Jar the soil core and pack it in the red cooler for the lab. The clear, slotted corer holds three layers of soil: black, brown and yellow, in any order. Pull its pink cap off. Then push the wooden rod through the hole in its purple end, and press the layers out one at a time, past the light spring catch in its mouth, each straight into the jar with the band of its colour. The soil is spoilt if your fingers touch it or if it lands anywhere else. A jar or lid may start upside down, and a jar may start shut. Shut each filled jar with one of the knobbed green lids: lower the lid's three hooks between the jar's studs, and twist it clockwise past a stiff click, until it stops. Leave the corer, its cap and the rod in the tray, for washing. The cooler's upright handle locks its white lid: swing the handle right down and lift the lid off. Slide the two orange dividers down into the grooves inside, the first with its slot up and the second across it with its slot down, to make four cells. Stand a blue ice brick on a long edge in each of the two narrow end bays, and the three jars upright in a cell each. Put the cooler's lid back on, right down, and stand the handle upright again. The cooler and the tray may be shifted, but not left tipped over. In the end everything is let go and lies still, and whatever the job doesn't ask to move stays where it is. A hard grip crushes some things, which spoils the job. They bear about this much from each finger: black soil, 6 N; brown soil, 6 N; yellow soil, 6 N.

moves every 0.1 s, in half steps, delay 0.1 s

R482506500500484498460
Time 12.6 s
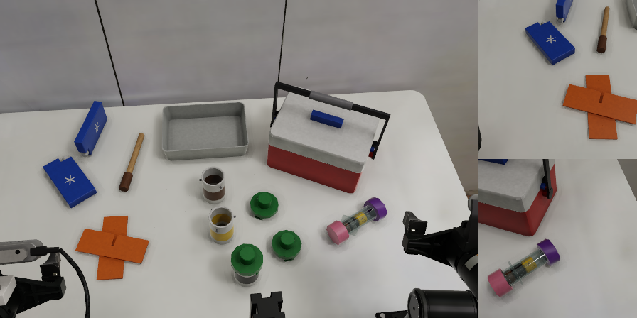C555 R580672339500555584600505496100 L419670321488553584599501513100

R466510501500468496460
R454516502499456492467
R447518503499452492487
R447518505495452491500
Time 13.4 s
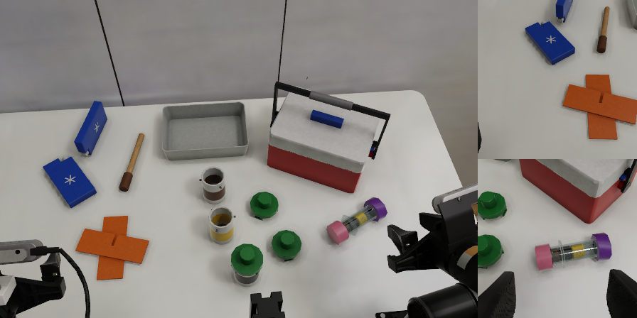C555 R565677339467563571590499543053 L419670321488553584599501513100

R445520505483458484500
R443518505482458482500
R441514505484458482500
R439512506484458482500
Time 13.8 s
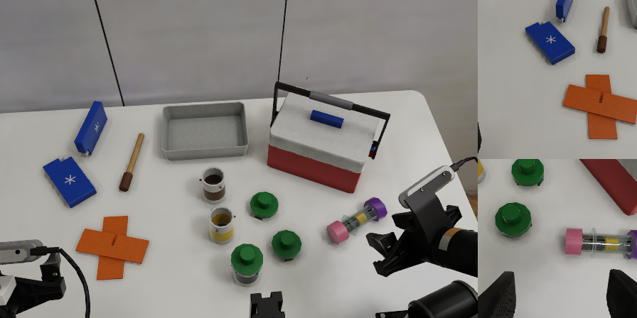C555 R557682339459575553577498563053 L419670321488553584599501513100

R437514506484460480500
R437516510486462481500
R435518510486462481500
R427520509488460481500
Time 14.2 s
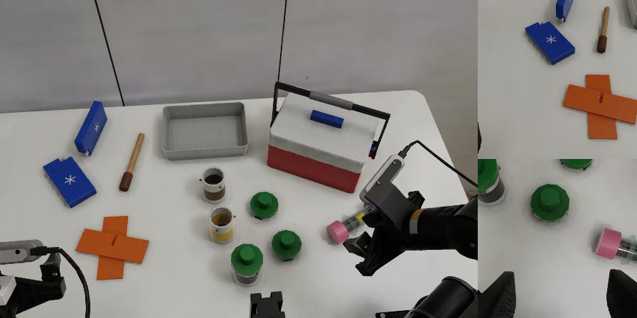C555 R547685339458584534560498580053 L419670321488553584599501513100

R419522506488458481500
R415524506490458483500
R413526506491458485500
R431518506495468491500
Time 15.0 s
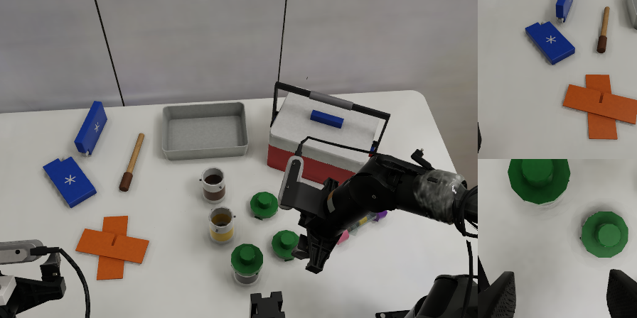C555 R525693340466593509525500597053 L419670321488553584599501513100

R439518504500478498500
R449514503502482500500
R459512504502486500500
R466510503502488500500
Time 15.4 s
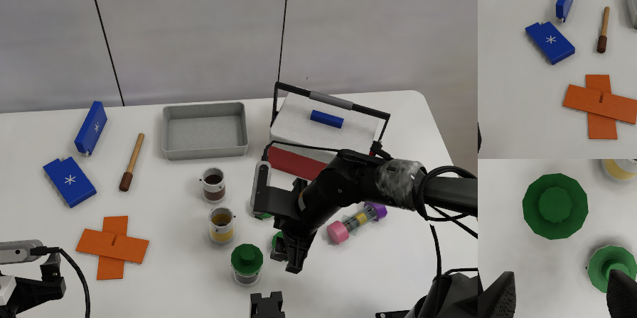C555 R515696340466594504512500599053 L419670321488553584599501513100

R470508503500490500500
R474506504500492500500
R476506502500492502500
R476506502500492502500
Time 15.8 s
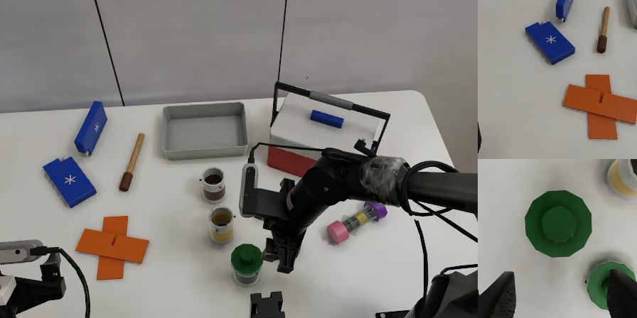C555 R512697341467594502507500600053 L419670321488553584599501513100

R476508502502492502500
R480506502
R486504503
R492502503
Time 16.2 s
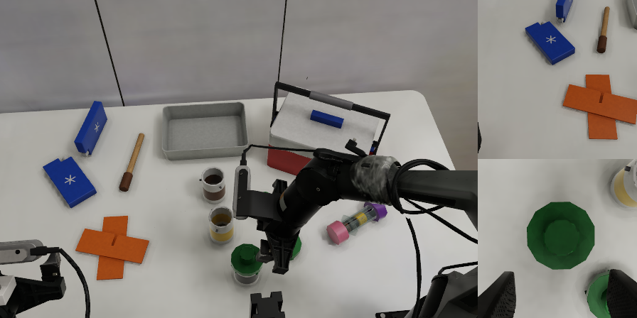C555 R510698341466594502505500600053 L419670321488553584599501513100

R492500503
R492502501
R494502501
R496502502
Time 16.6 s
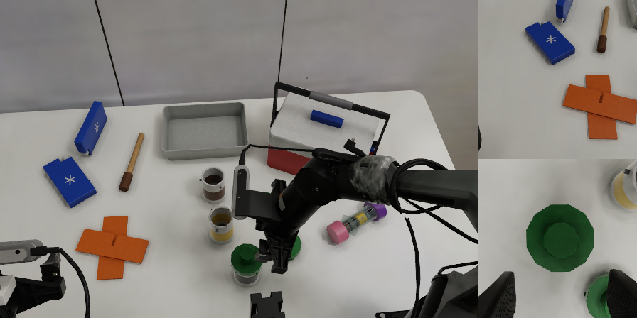C555 R509698341466594502504500600053 L419670321488553584599501513100

hold
hold
hold
hold
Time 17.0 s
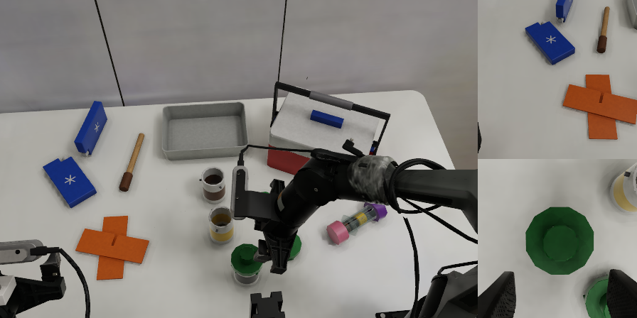C555 R509699341466594502504499600053 L419670321488553584599501513100

R488520501
R478538502
R476546502
R484538498
R490534497
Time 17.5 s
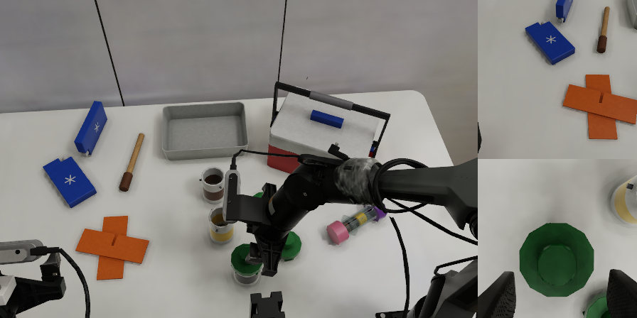C555 R505704342465594502504499600053 L419670321488553584599501513100

R494532495
R496530496
R500526496
R500524496
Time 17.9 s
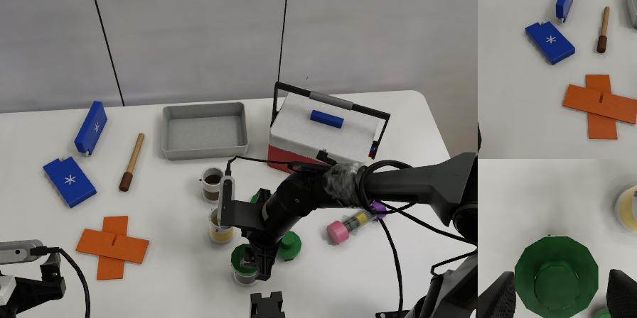C555 R503708342465594502504499600053 L419670321488553584599501513100

R500522496
R501524494
R503522494
R505516494
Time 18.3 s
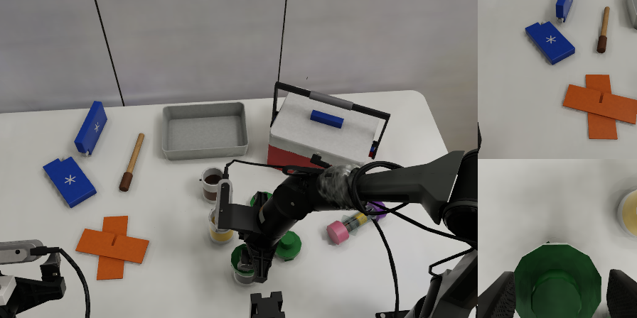C555 R502711342465594502504499600053 L419670321488553584599501513100

R507510495
R507508495
R507508495
R507506495
R507506495
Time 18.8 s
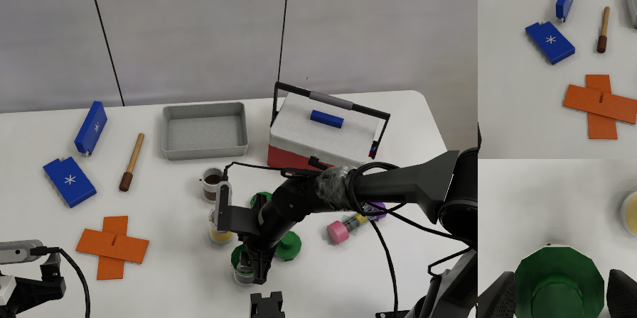C555 R502712342465594502504499600053 L419670321488553584599501513100

R504504496
hold
hold
hold
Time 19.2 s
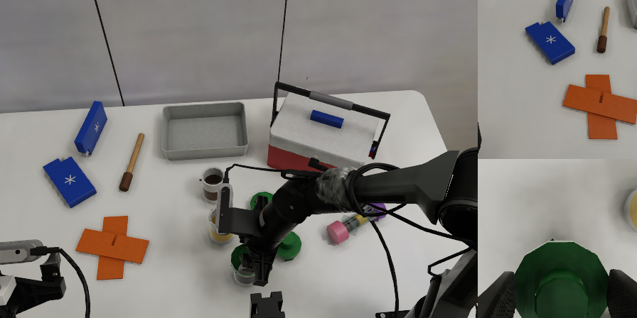C555 R502712341466594502504500600053 L419670321488553584599501513100

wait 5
R510474499
R520448500
R532424499
R538408500
R528434503
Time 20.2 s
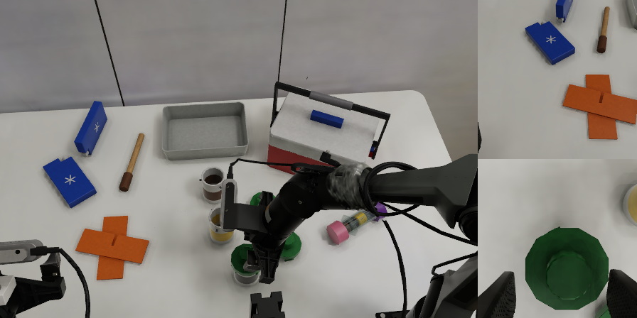C555 R506703340466594501503500600053 L419670321488553584599501513100

R516462505
R507484507
R505488507
R503488506
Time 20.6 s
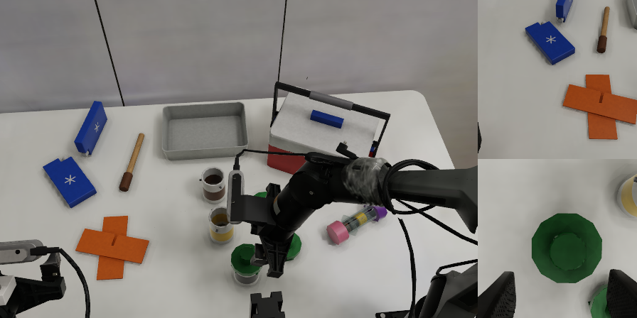C555 R507700340466594500502500600053 L419670321488553584599501513100

R503488506
R501490506
R502492504
R500496502
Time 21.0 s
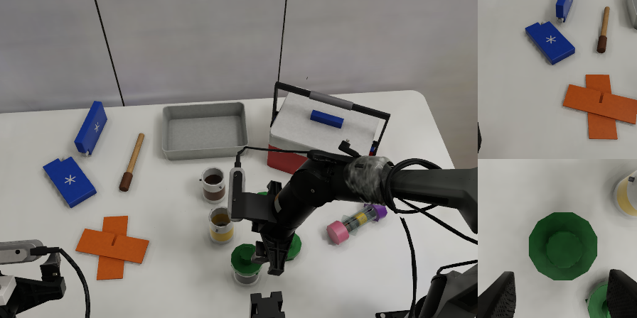C555 R508699340466594501503500600053 L419670321488553584599501513100

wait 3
R492522501500502500500
R486540503
R482550504
R484548500
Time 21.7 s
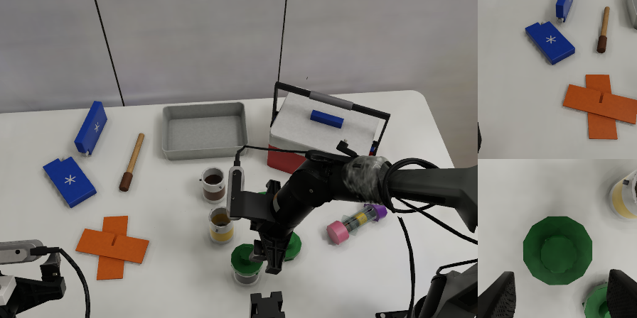C555 R507701342465594502504499600053 L419670321488553584599501513100

R486542499
R486538495
R489536493
R491534493
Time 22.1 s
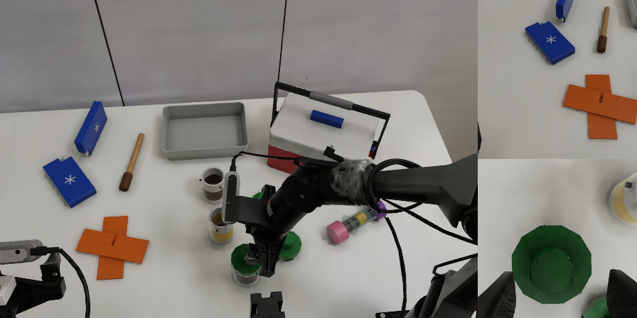C555 R505706343466594503505499600053 L419670321488553584599501513100

R493532493
R493532493
R493530493
R493528493
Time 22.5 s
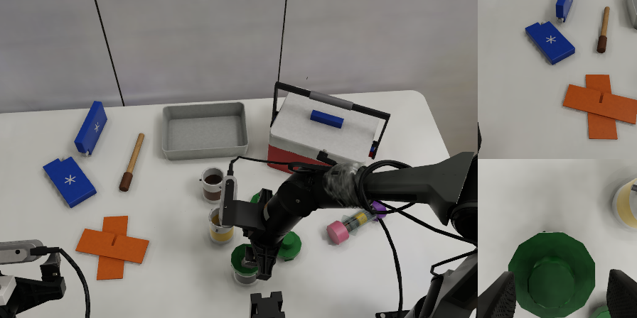C555 R504709343465594503505499600053 L419670321488553584599501513100

R495522493
R499518492
R499516492
R499516492
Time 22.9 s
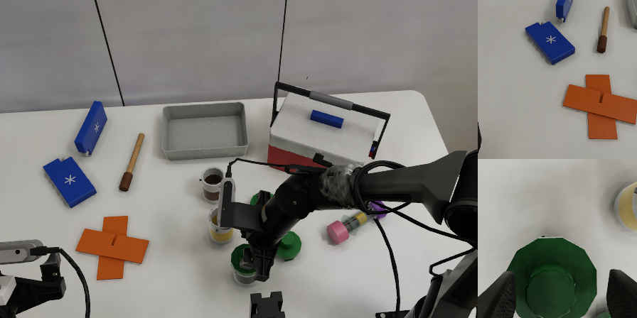C555 R503710343465594503505499600053 L419670321488553584599501513100

R499514492
R501514492
R501512494
R500508496
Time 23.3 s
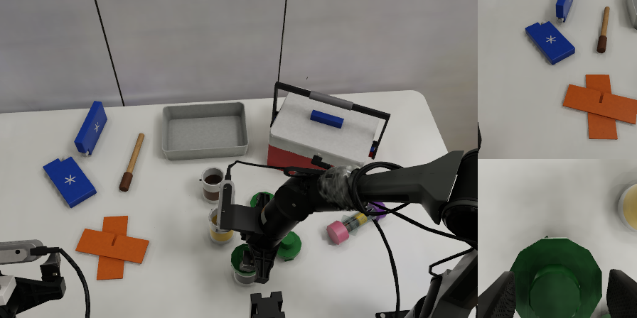C555 R503712342466594502505499600053 L419670321488553584599501513100

hold
hold
hold
hold
R500500500500502500460
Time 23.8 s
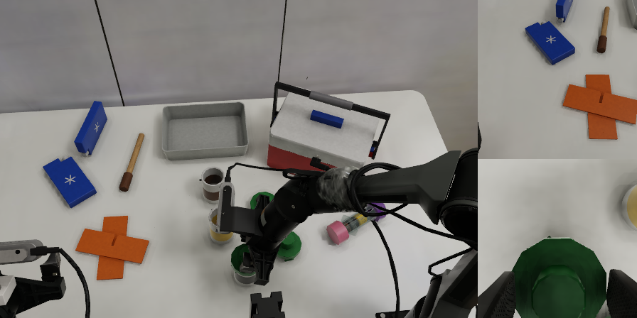C555 R503712342466594502505499600053 L419670321488553584599501513100

R500500500500502500460
R500500500500502500463
R500500502500502500474
R500498502500500500474
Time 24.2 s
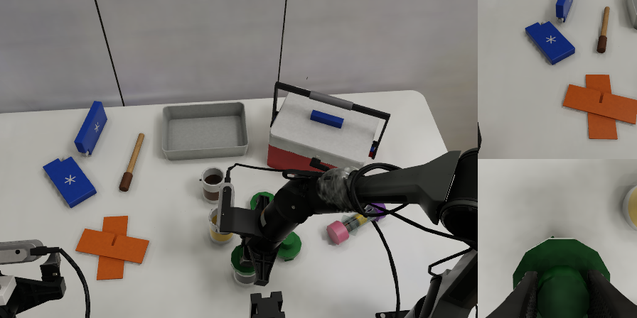C555 R503712341466594502505500600027 L419670321488553584599501513100

R502500502500500500474
R494468501500502500490
R488436499500504500490
R468442499500520500490
R450458497502532502490
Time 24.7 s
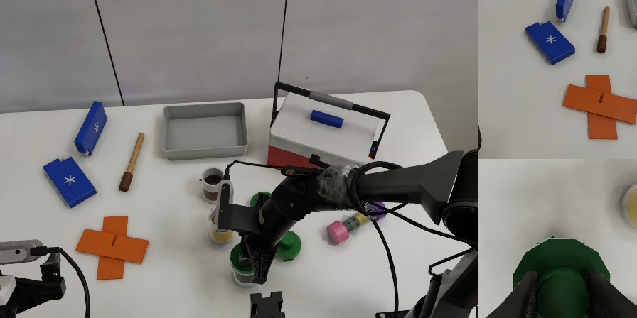C555 R501708341467594503509500600027 L419670321488553584599501513100

R440480498502542504490
R440496498500544502490
R440502500500544502490
R443500503502540504490
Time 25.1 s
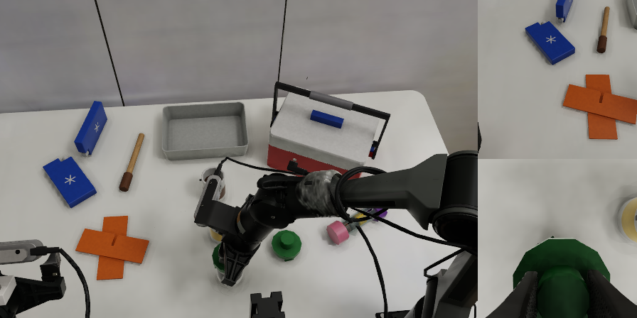C555 R493707340469595510529500596027 L419670321488553584599501513100

R453498504502532504490
R469502505502520504490
R480508504502510502490
R485510505
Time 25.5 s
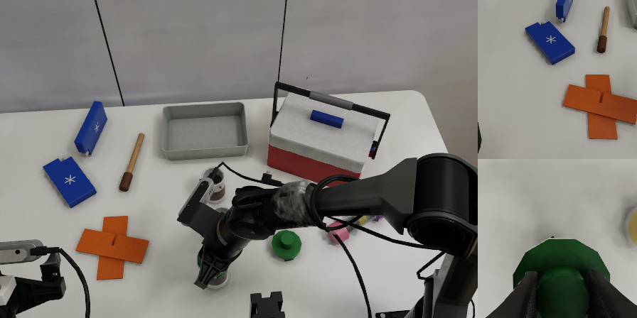C555 R487709340471595515545500589027 L419670321488553584599501513100

R484506504
R484504504
R484504504
R485506505
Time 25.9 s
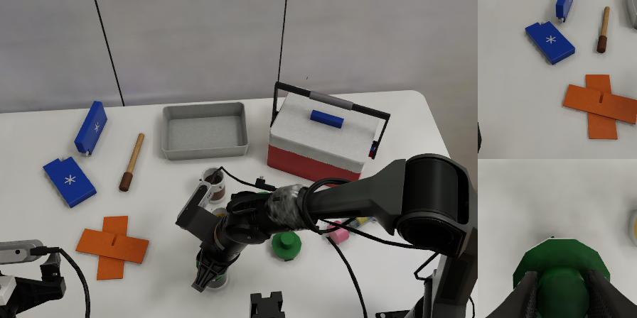C555 R486712340471595516546499589027 L419670321488553584599501513100

R490506503
R492506503
R494506501
R496506502
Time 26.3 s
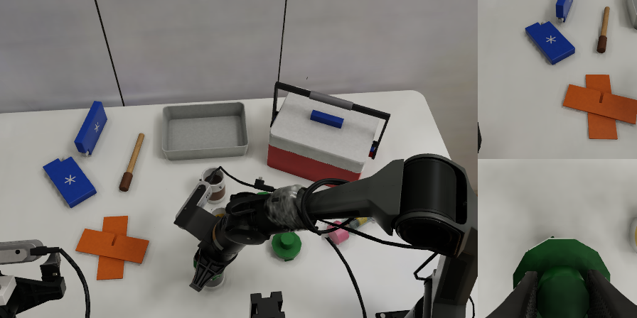C555 R485712340470594516546499589027 L419670321488553584599501513100

R496506502
R496506502
R496504502
R498504500
R498504502
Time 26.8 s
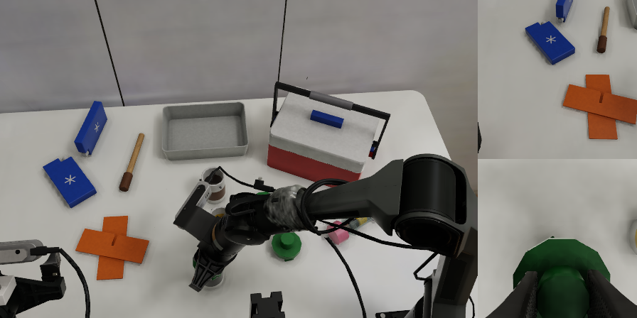C555 R485712340470594516546499589027 L419670321488553584599501513100

R498504502 L497502510485500507500
R498504502 L494506520472500515500
R498504502 L493506527462504519500
R498504502 L495504534460508518500
R498504500 L494504538460514516500
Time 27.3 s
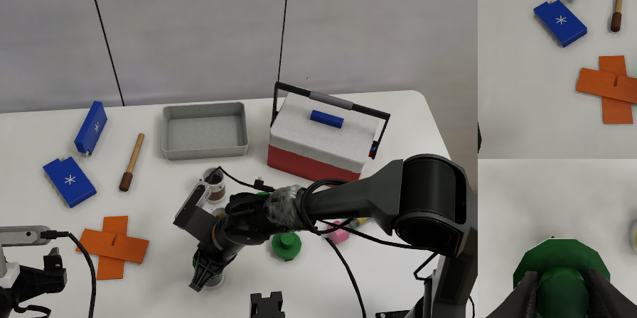C555 R485712340470594516546499589027 L417671323483564575599511512100

R498504500 L496504542460520514500
R498504500 L496504546465528513500
R498504502 L495506548467532511500
R498504502 L493506548471536509500
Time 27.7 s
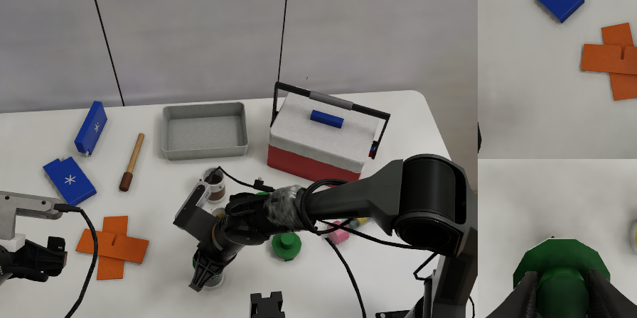C555 R485712340470594516546499589027 L417673330486579560598520497100

R498504500 L489506549475540510500
R500504500 L493504552481544506500
R500504500 L497504554486546503500
R500504500 L495504552492548501500
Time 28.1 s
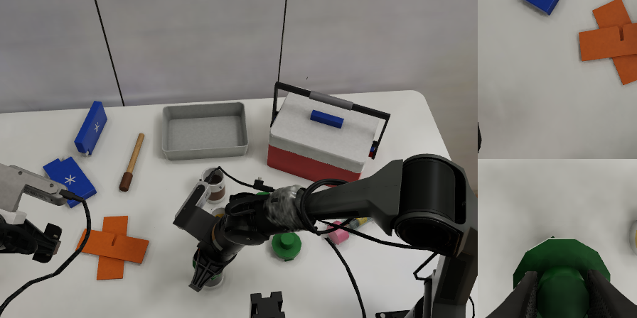C555 R485712340470594516546499589027 L414674338495587549592523469100

R498504502 L495504552494548501500
R498504502 L495504552498550500500
R500504500 L495504552500548500500
R500504500 L497504550504548500500
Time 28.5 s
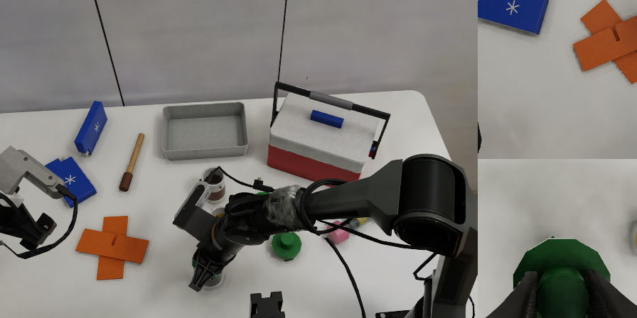C555 R485712340470594516546499589027 L413675346505588547582523447100

R500504500 L497504548506548501500
R500504500 L501502532506532499500
R500504500 L501502528506530499500
R500504500 L501502528508528497500
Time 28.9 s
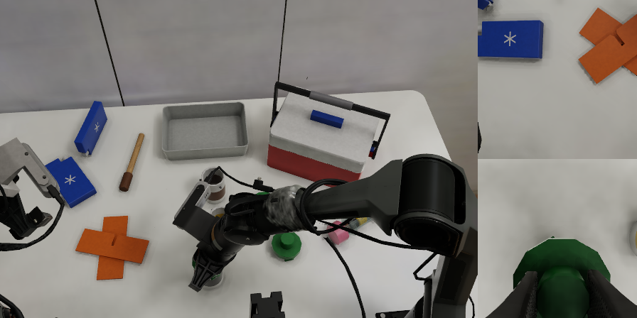C555 R485712340470594516546499589027 L412677353515587546566526429100

R500504500 L499500530508528497500
R500504500 L502500520506520497500
R500504500 L502498518504516498500
R500504500 L502500516504516498500
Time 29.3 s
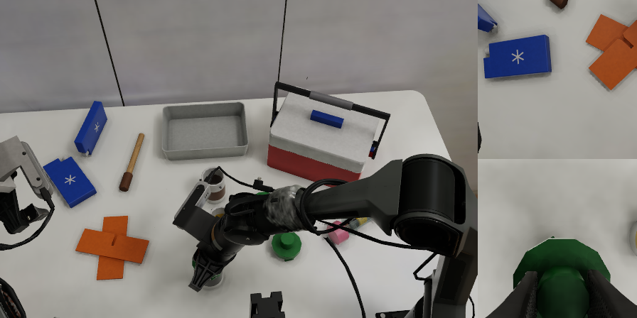C555 R485712340470594516546499589027 L411677357520586547556530422100

R500504500 L502500518506518497500
R500504500 L502500520506518497500
R500504500 L504500520506518497500
R500504500 L505498515504512496500
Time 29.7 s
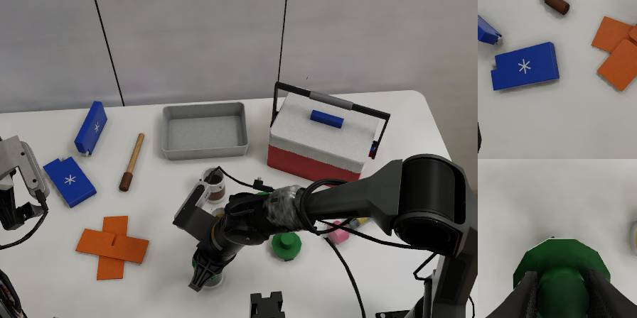C555 R485712340470594516546499589027 L410678359524584548549533419100

R500504500 L505498509502508496500
R500504500 L506496505
R500504500 L506498503
R500504500 L506498501
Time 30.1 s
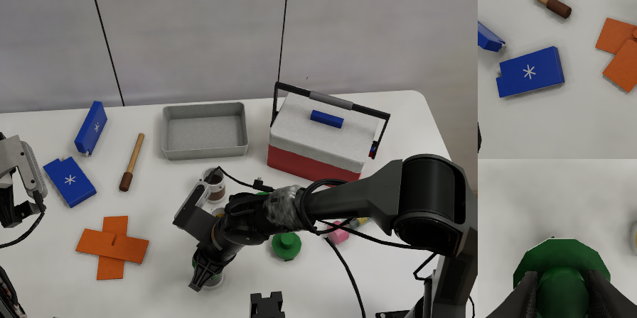C555 R485712340470594516546499589027 L410678360525584549545534418100

R500504500 L506498501499500494500
R500504500 L506498501
R500504500
R500504500
